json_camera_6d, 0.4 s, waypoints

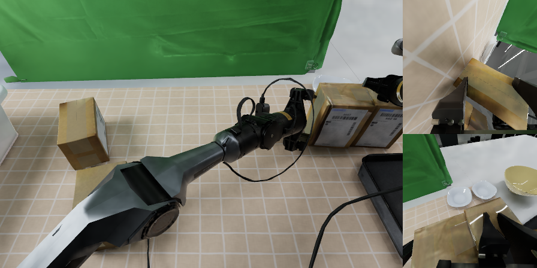R 429 -95 561, 38 -14 92, 89 33 -32, 22. L 268 -44 635, 73 -18 66, 3 -96 -29, 94. Camera 519, -2 -67 -75
{"right": {"position": [0.429, -0.095, 0.561], "rotation": [0.257, -0.935, -0.245, 0.890, 0.327, -0.316], "gripper": 0.022}, "left": {"position": [0.268, -0.044, 0.635], "rotation": [-0.685, -0.233, 0.690, 0.033, -0.956, -0.290], "gripper": 0.094}}

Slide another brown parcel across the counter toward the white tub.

{"right": {"position": [0.429, -0.095, 0.562], "rotation": [0.256, -0.935, -0.246, 0.889, 0.328, -0.319], "gripper": 0.022}, "left": {"position": [0.256, -0.049, 0.629], "rotation": [-0.697, -0.221, 0.682, 0.046, -0.963, -0.266], "gripper": 0.093}}
